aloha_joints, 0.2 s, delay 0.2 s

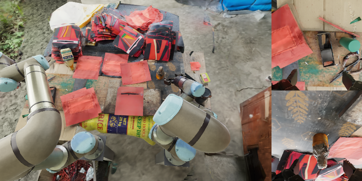R joints 58 -94 148 -176 -50 -45, 497 -231 155, 69 33 -65, -43 90 0, 87. L joints 125 -96 107 -108 -96 36, 322 635 258, 15 -1 -99, 2 100 0, 88. Camera -118 -14 1054, 48 3 -88, 6 -100 0
[2.180, -1.683, 1.874, -1.884, -1.670, 0.630, 1.00, 1.014, -1.646, 2.575, -3.075, -0.872, -0.780, 0.99]

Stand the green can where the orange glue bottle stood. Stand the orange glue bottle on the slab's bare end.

[2.331, -1.416, 1.742, -1.911, -1.592, 0.788, 1.00, 1.088, -1.484, 2.543, -3.256, -0.913, -0.701, 0.99]
